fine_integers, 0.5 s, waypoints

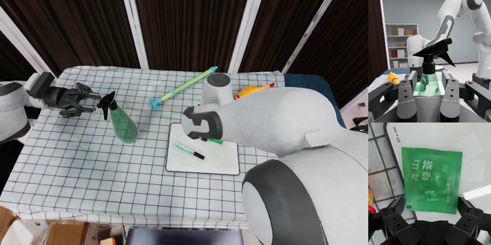R 589 -86 16, 0 0 -100, -97 26 0, 85. L 554 322 242, -12 -99 6, -99 12 -1, 41. Camera 183 -8 792, 49 3 -87, 6 -100 0
58888,-8631,1599,19076,-24901,-5,8485,55389,32189,24212,10738,-12270,11503,4139

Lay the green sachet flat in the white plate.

58865,-8638,1602,19078,-24903,2,8500,55535,32104,24153,10739,-12312,11416,4145
